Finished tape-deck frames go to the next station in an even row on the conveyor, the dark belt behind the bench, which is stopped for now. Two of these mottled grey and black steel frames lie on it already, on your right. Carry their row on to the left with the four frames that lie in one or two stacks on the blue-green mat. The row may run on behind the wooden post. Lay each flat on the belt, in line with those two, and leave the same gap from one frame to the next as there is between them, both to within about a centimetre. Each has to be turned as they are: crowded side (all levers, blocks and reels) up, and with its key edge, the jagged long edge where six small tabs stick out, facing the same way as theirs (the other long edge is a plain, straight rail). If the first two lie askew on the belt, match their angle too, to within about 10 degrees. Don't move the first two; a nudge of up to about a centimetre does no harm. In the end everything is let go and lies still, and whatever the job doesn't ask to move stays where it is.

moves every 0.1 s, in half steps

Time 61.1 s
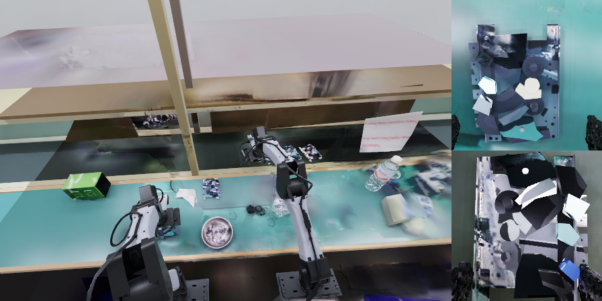C546 R534710437486589544596501529078 L432700339497596527598498518093

R494508502 L504510466472494498500
R496510500 L502502476480496499500
R496512498 L501498482486496501500
R496512496 L501496486490496501500
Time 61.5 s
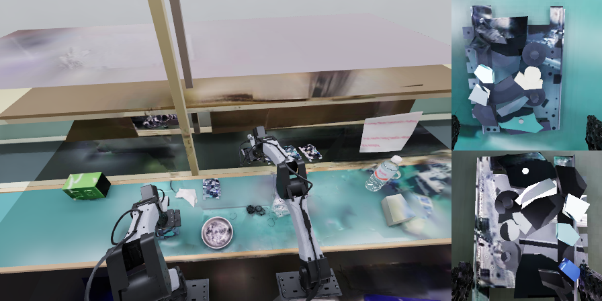C546 R534710438486588545596501529078 L432702337498598522598498519093

R496512496 L499496486490498501500
R496512496 L499496486490498501500
R496512496 L499496486490498501500
R496510496 L499496486490498501500
R496510496 L499496486490498501500
R496510496 L499496486490498501500
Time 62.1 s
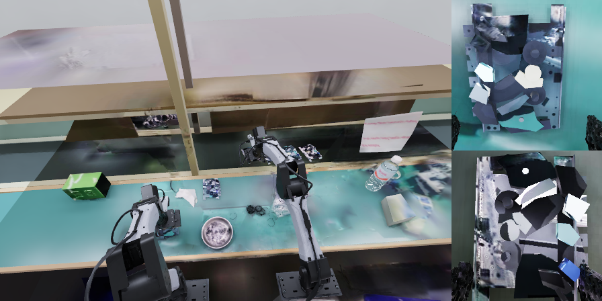C546 R534710438486588545596501529078 L432701336497598521598498520093

R496510496 L499498488492498499500
R496510496 L501500492494498500500
R496512496 L500502494
R496512496 L500502496
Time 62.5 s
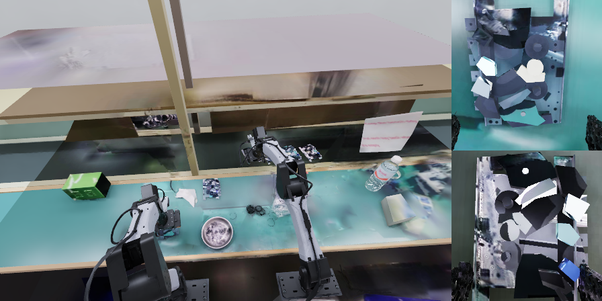C546 R534711438486588545596501529078 L432701335497598519598499520093

R496508496
R496504498
R496504498
R496502498
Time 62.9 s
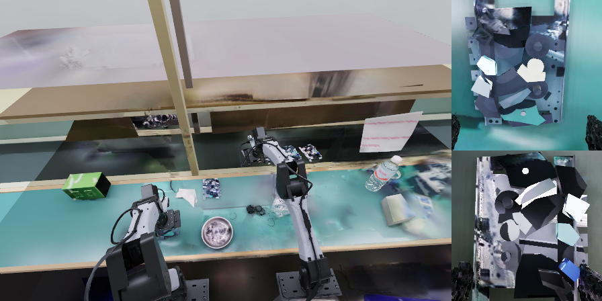C546 R534711437486588545596501529078 L432701335497598518598499520093

R494502498
R494502498
R496502498
R496502498
R494502498
R496502498
R496502498
R496502498500500500517 L500510500
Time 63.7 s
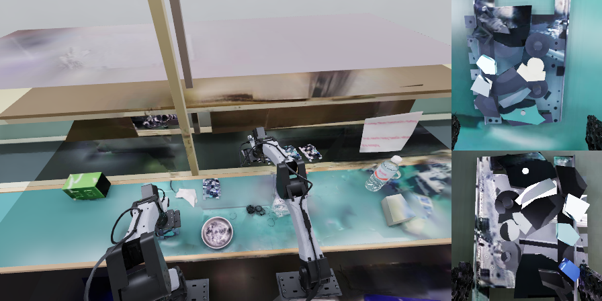C546 R534711437486588545596501529078 L432701335497598518598499521093

R494502498500500500517 L500522502
R494502498500500500515 L500536502
R496502496 L500548500
R496502496 L500546500
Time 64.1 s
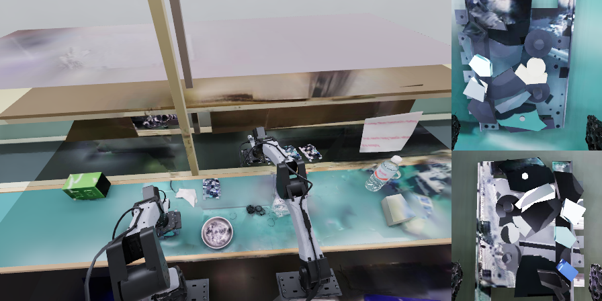C546 R534711438486588545596501528093 L432705334498599515598499521093

R496504496 L500536502
R494488496 L498520506
R496472496 L498514504
R489432489 L500512502
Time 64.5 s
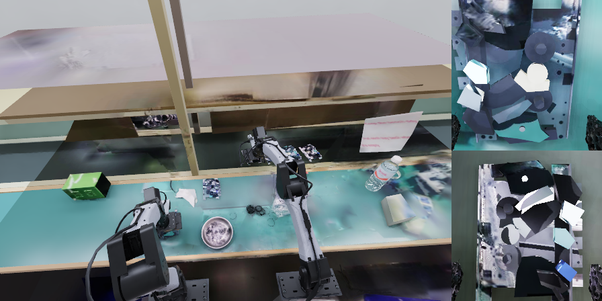C546 R534710438486588546596501528093 L432707335498599516598499521093

R485396481 L500514498
R454388443498502500500 L502514496
R424392405498504500500 L502514496
R396418367500508500500 L502514494
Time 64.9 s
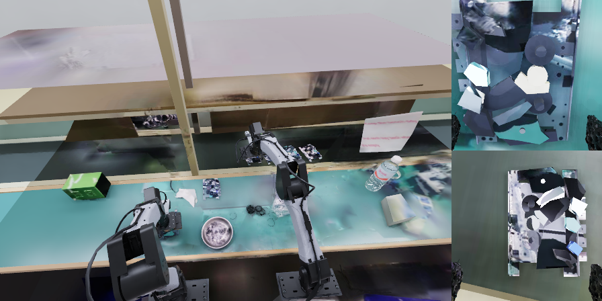C546 R527700430487589544596500527093 L432707336498599517598499521093

R380424366510510503500 L502514494
R381436378518514505500 L502514494
R390448395522518505500 L502514494
R398456399522522507500 L502514494
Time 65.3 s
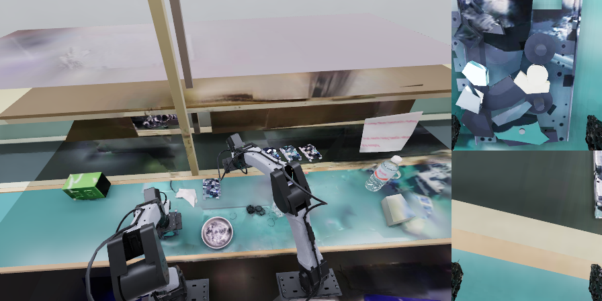C546 R505696407489588545596499526093 L432708335498599517598499521093

R402456400522524507500 L500510496
R402458396522524507500 L500506500
R404458396522522507500 L500506500
R420476407520522507500 L500506498
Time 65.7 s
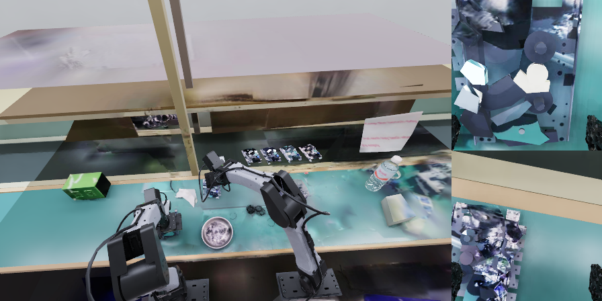C546 R485696388490585551598498522093 L432708335498599517598499521093

R437496420516522507500 L500506498
R469516450514520505500 L500506498
R488532471512518505500 L500506498
R507534490508514503500 L500506498
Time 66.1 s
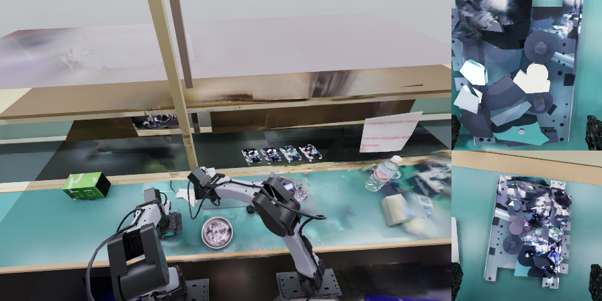C546 R477699378490582556599501517093 L432708335498599517598499521093

R512532501506512500500 L500506498
R512522503504508498500
R514518501502506496500
R516516497500504494500
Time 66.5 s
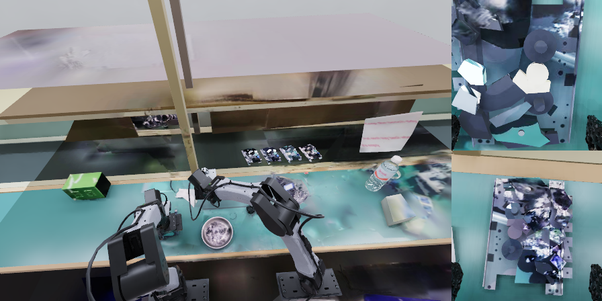C546 R476701379490581558599503513093 L432709335498599517598499521093

R516516497501502492500
R518516495501502492500
R518516495501502492500
R518518495499502492500
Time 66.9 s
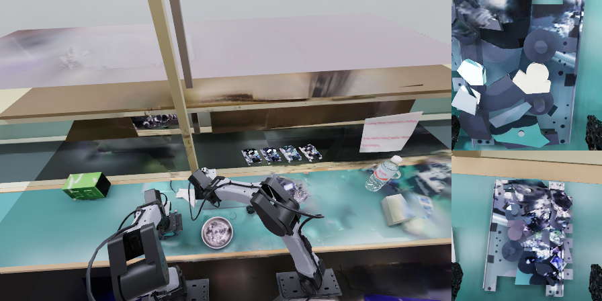C546 R476701379490580559599503513093 L432709335497598517598499521093

R516516495499502492500
R516514495499502492500
R516514495499502492500
R516514495499502492500
R516514495499502492500
R516514495499502492500
R516514495499502492500
R514512493498502494500
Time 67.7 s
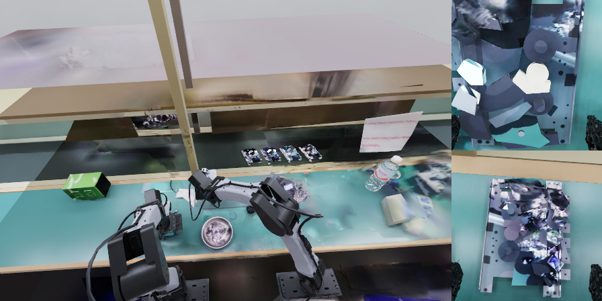C546 R477702379491580559599502512093 L432709335497599517598499521093

R512510493
R508508495
R506506494
R506504496
R506504496
R506504496
R506504496
R506504496
R506504496
R504504496
R504504496
R504502496
R504502496
R492506499498504498500
